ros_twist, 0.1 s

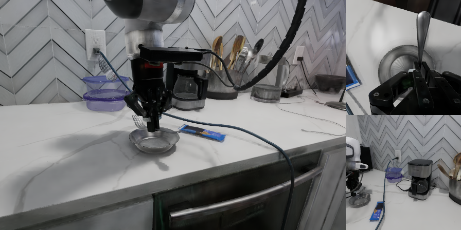R 471 99 69, -22 -3 -97, -13 99 0, 6. Camera 49 325 262, 79 -53 -32, -54 -84 6

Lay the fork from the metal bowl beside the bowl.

twist: {linear: {x: 0.029, y: 0.130, z: 0.001}, angular: {x: 0.01, y: -0.35, z: -0.38}}
gripper: {position: 0.000}
